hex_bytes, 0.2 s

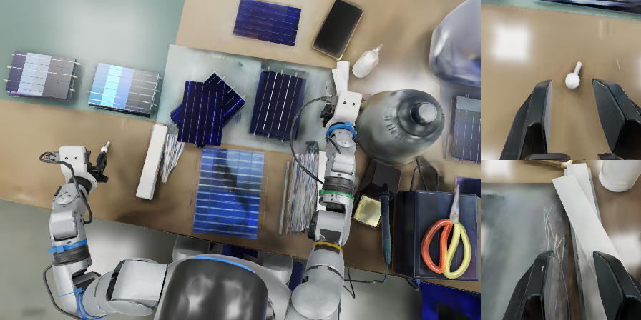R 244 840 271, 13 59 80, 99 0 -16, 32. L -348 814 137, 0 66 75, 100 0 0, 32. Camera 864, 0 99 15, 100 0 0

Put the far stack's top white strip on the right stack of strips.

7C47C57A580080080099E800800800800800800998
